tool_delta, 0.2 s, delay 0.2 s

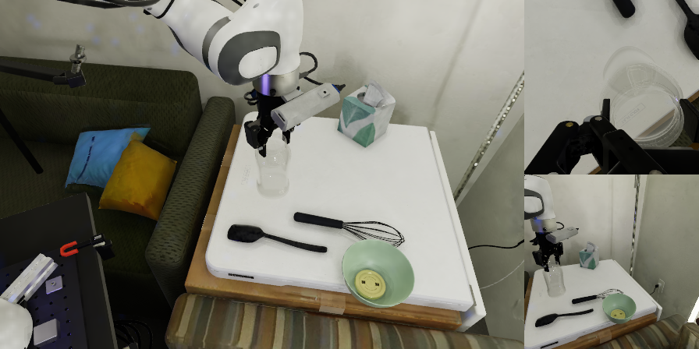R 28 545 574, 2 100 1, -80 2 -60, 66. Camera 739, 0 74 67, 100 0 0

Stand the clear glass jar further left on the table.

R454454493497500522460
